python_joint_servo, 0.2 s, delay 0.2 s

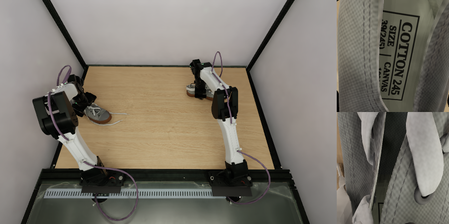R joints 14 150 135 -70 17 112, 519 -222 24, 17 -25 -95, -97 12 -20, 92. L joints 22 116 79 -40 -5 -45, 387 471 30, 17 16 -97, 90 -42 9, 92. Camera -121 -1 852, 51 -1 -86, 0 -100 1
right.servo_j([0.252, 2.610, 2.355, -1.220, 0.291, 1.954])
right.gripper.move(0.092)
left.servo_j([0.376, 2.028, 1.378, -0.700, -0.089, -0.778])
left.gripper.move(0.092)

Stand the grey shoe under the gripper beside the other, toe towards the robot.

right.servo_j([0.253, 2.608, 2.344, -1.212, 0.281, 1.957])
left.servo_j([0.367, 2.028, 1.352, -0.681, -0.099, -0.776])
